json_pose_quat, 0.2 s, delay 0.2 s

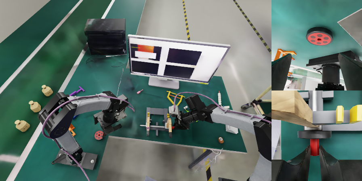R 258 -79 43, -12 69 -71, 99 8 -10, 16. L 164 334 63, -10 24 -97, -70 -71 -10, 86. Camera -141 80 869, 60 11 -79, 18 -98 0
{"right": {"position": [0.258, -0.079, 0.043], "rotation": [0.306, -0.641, -0.668, -0.222], "gripper": 0.016}, "left": {"position": [0.164, 0.334, 0.063], "rotation": [0.093, -0.920, 0.369, 0.090], "gripper": 0.086}}

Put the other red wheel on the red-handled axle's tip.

{"right": {"rotation": [0.305, -0.641, -0.668, -0.222], "gripper": 0.000}, "left": {"position": [0.156, 0.336, 0.052], "rotation": [0.056, -0.916, 0.380, 0.121]}}
